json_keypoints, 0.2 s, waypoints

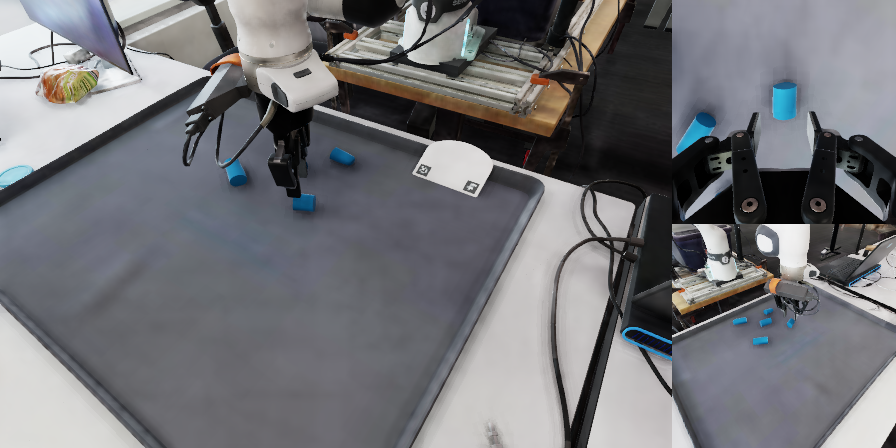R 533 22 60, 0 -2 -100, 91 42 -1, 45. Camera 892 379 474, -54 -44 -72, -57 82 -6
{"arm": {"points": [533.2, 23.9, 180.3, 503.6, 8.3, 60.5, 562.8, 35.8, 60.1]}}

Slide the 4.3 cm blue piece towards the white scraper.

{"arm": {"points": [517.2, 22.1, 183.8, 505.1, 18.3, 63.8, 528.2, 26.1, 63.7]}}
